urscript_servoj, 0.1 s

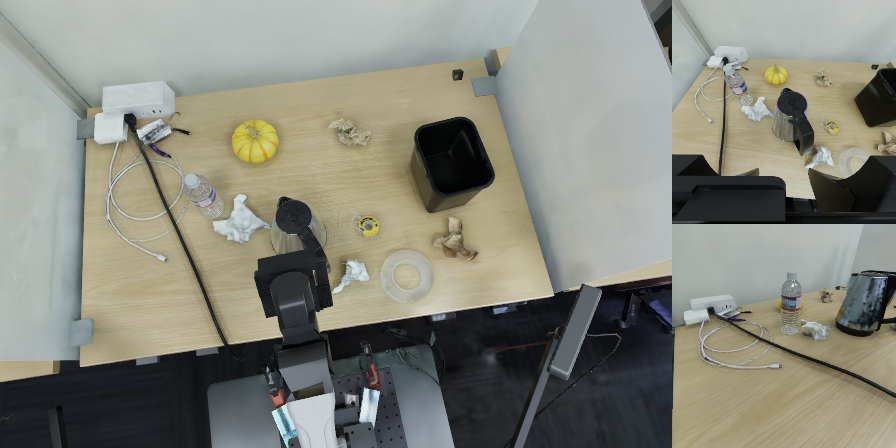R joints 1 75 83 -51 -1 0, 333 10 232, 73 3 -68, 3 -100 -1, 73. Camera 188 -35 1070, 29 -6 -95, -19 -98 1
servoj([0.0197, 1.3029, 1.4468, -0.8907, -0.0159, 0.0085])
rq_move(5)

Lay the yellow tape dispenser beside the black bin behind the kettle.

servoj([-0.0341, 1.3090, 1.4514, -0.8868, -0.0694, -0.0426])
